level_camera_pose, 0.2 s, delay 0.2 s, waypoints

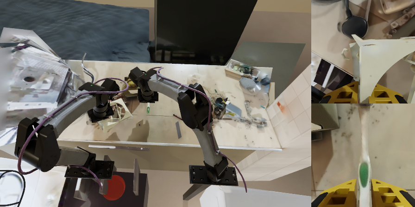R -29 805 548, 2 97 26, 100 -1 -2, 12. L -251 752 413, -25 96 15, 89 17 42, 5. Camera 877, 1 84 55, 100 -1 0
R493701387502597526600499498012 L437688353475596515589517542005

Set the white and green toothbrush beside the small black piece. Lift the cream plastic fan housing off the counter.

R493701387502596526600498498008 L436683359491594534589492546000
